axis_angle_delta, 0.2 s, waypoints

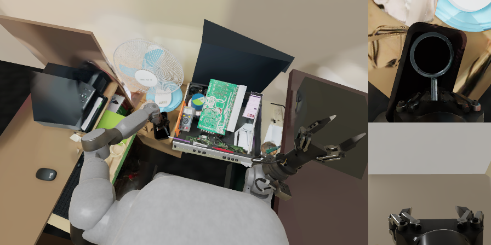R 333 -345 620, 43 -33 84, -18 -94 -28, 88. L 499 223 -197, 7 -16 -99, 63 -76 16, 12. Camera 100 -7 1028, 36 8 -93, 23 -97 0

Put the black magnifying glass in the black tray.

right position: 0.0 0.0 0.0
left position: -0.3 0.2 -0.8; rotation: 0.33 0.90 -0.28 0.4; gripper: 0.0
